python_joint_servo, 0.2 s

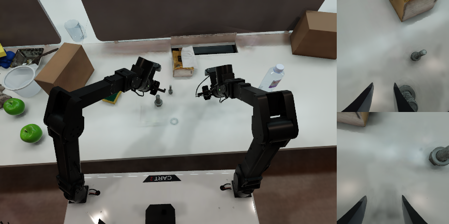R joints 7 99 59 -15 -2 -4, 421 -244 48, 53 11 -84, 20 -98 0, 48. L joints -34 114 88 -27 -6 -5, 434 29 85, 50 -24 -83, -44 -90 0, 27. Camera -130 -44 832, 50 0 -87, -3 -100 -2
right.servo_j([0.119, 1.728, 1.038, -0.264, -0.033, -0.068])
right.gripper.move(0.048)
left.servo_j([-0.596, 1.990, 1.533, -0.477, -0.102, -0.093])
left.gripper.move(0.027)

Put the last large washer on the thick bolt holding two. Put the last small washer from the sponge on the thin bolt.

right.servo_j([0.197, 1.658, 0.933, -0.191, -0.032, -0.069])
right.gripper.move(0.049)
left.servo_j([-0.531, 1.891, 1.383, -0.377, -0.098, -0.088])
